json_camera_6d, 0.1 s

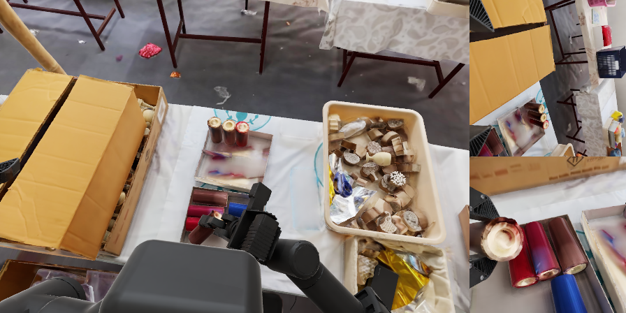R -69 202 789, -53 12 84, 73 57 37, 43. L -443 -21 544, 46 -34 82, 83 50 -26, 108. Camera 923, 0 -45 -89
{"right": {"position": [-0.069, 0.202, 0.789], "rotation": [0.433, -0.813, 0.390, 0.733, 0.569, 0.374], "gripper": 0.043}, "left": {"position": [-0.443, -0.021, 0.544], "rotation": [0.324, -0.797, -0.510, 0.825, 0.502, -0.259], "gripper": 0.108}}

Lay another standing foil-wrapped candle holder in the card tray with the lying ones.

{"right": {"position": [-0.079, 0.217, 0.788], "rotation": [0.523, -0.707, 0.477, 0.658, 0.690, 0.301], "gripper": 0.026}, "left": {"position": [-0.443, -0.021, 0.544], "rotation": [0.324, -0.797, -0.510, 0.825, 0.502, -0.259], "gripper": 0.108}}
